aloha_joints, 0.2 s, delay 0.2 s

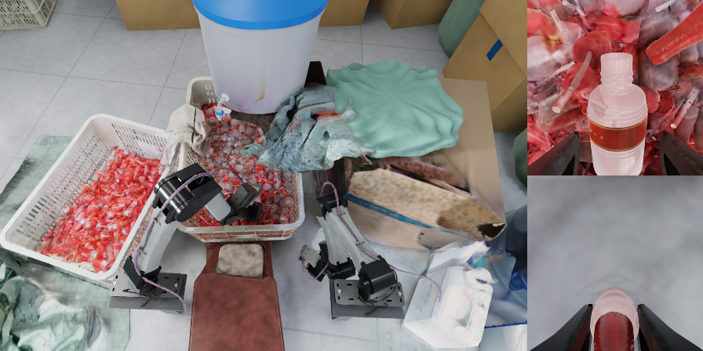R joints 22 191 42 83 -16 -32, 159 -208 49, 25 41 -88, 85 -53 -1, 28. L joints -45 130 50 26 0 -27, 305 22 266, 42 -40 -81, -37 -89 26, 52. Camera -164 -1 1324, 50 0 -86, 3 -100 2
[-0.787, 2.271, 0.865, 0.455, -0.008, -0.469, 0.58, 0.384, 3.340, 0.732, 1.447, -0.285, -0.567, 0.32]

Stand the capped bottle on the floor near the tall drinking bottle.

[-0.787, 2.271, 0.865, 0.455, -0.008, -0.469, 0.54, 0.389, 3.340, 0.732, 1.446, -0.285, -0.567, 0.00]
